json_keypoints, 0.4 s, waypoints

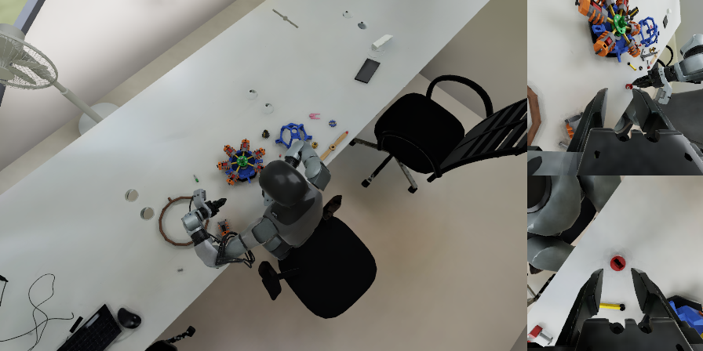R 112 -7 50, -17 20 -96, 75 66 1, 38. L 219 171 151, 6 -78 -62, -46 -57 68, 35. Camera -76 196 1235, 23 -20 -95, -68 -74 -1
{"right": {"points": [132.4, -31.1, 165.9, 90.1, -26.1, 50.0, 133.8, 12.8, 50.5]}, "left": {"points": [211.9, 265.1, 225.7, 206.2, 155.7, 169.7, 231.3, 186.9, 132.6]}}

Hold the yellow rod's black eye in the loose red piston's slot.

{"right": {"points": [130.9, -51.5, 167.2, 111.6, -64.4, 45.8, 133.6, -9.6, 50.9]}, "left": {"points": [211.9, 265.1, 225.7, 206.1, 155.5, 169.8, 231.5, 187.0, 132.5]}}
